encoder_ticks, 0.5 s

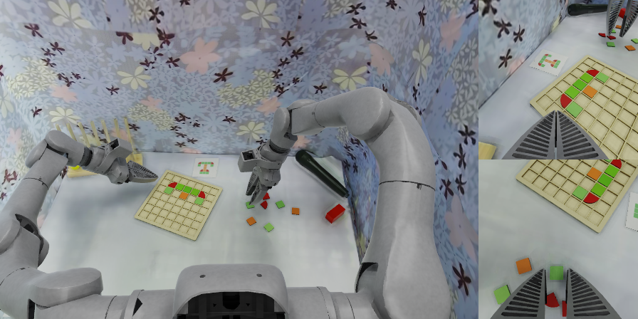R joints 45 -13 -156 -80 73 0 42, 526 -69 47, -6 27 -96, 98 22 1, 32. L joints 28 53 42 -62 -20 8 -72, 605 262 53, 25 -65 -72, -94 -35 -1, 0. Camera -136 0 998, 66 -2 -75, -2 -100 2
2557,1899,273,1136,2879,2045,2527,32,2363,2652,2522,1347,1821,2142,1229,0

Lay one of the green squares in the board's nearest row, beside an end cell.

2552,1897,277,1138,2872,2040,2527,34,2363,2652,2522,1347,1821,2142,1229,0
